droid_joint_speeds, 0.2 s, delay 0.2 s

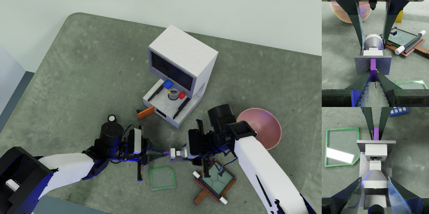R joints 27 120 92 -52 -34 -76, 343 -25 64, -17 54 -83, 96 27 -2, 31. L joints -21 107 38 37 49 27, 325 43 62, 24 -90 -36, -96 -27 1, 6. Camera 159 7 787, 40 10 -91, 24 -97 -1

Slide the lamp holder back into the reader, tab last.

[0.02, 0.01, 0.02, 0.00, 0.00, 0.02, 1.00, 0.00, 0.00, 0.00, 0.00, 0.00, 0.00, 1.00]
